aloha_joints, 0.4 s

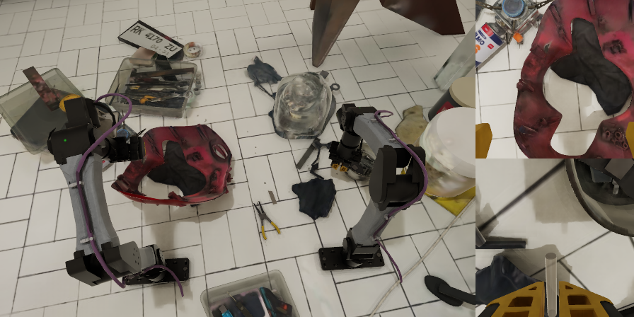R joints -2 103 77 -72 0 26, 290 -322 92, -14 0 -99, -47 -88 7, 6. L joints 13 77 97 -83 5 10, 274 359 310, 46 1 -89, 3 -100 0, 93. Camera -164 49 984, 50 -2 -87, -7 -100 -2
[0.226, 1.340, 1.686, -1.444, 0.091, 0.175, 1.00, -0.039, 1.797, 1.342, -1.260, 0.002, 0.455, 0.06]

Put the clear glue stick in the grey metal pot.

[0.226, 1.340, 1.686, -1.444, 0.091, 0.175, 1.00, -0.222, 1.818, 1.399, -1.167, 0.002, 0.128, 0.01]
